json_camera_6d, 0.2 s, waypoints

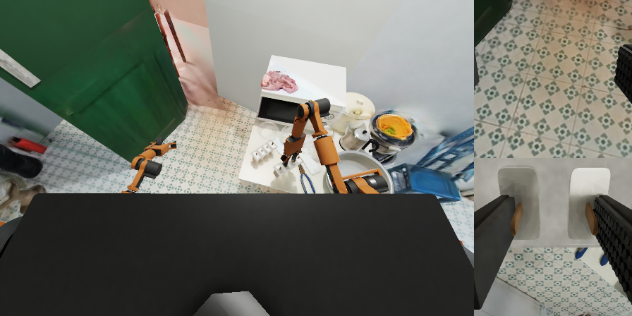R 272 21 837, 12 58 81, 86 -47 21, 44. L -397 -92 938, -1 -35 94, 100 2 2, 73. Base. Camera 947, 0 -42 -91
{"right": {"position": [0.272, 0.021, 0.837], "rotation": [-0.499, -0.667, 0.553, 0.859, -0.466, 0.213], "gripper": 0.044}, "left": {"position": [-0.397, -0.092, 0.938], "rotation": [0.028, -0.937, -0.348, 1.000, 0.023, 0.020], "gripper": 0.073}, "base": [0.000, 0.000, 0.000]}

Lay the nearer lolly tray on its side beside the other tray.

{"right": {"position": [0.276, 0.015, 0.823], "rotation": [-0.498, -0.669, 0.552, 0.859, -0.466, 0.212], "gripper": 0.020}, "left": {"position": [-0.397, -0.093, 0.937], "rotation": [0.028, -0.937, -0.348, 1.000, 0.023, 0.019], "gripper": 0.073}, "base": [0.000, 0.000, 0.000]}
